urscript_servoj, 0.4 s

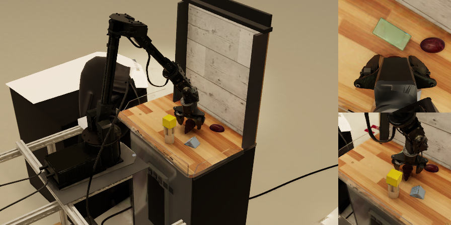R joints -4 13 39 27 25 -56, 307 4 24, 28 14 -95, 48 -88 1, 51. Camera -432 -883 775, 51 68 -53, 80 -60 0
servoj([-0.0755, 0.2303, 0.6755, 0.4650, 0.4416, -0.9847])
rq_move(3)

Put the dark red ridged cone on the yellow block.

servoj([-0.0735, 0.2590, 0.6858, 0.5052, 0.4109, -1.0350])
rq_move(201)
